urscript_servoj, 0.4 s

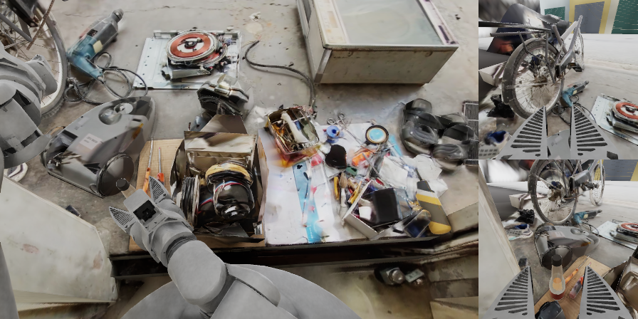R joints -39 -9 -55 -96 20 -34 -13, 497 244 233, 62 61 -50, 70 -71 0, 97. L joints 34 6 -6 -109 -26 56 42, 708 437 434, 77 48 -43, 53 -85 0, 45. Camera 260 2 827, 49 -1 -87, -1 -100 0
servoj([-0.6821, -0.1532, -0.9571, -1.6679, 0.3485, -0.5899, -0.2202]) # right
rq_move(48) # right
servoj([0.5865, 0.1115, -0.1118, -1.8950, -0.4477, 0.9831, 0.7371]) # left
rq_move(159) # left

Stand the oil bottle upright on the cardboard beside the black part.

servoj([-0.7372, -0.2494, -0.9011, -1.9300, 0.3928, -0.7501, -0.2486]) # right
rq_move(0) # right
rq_move(157) # left
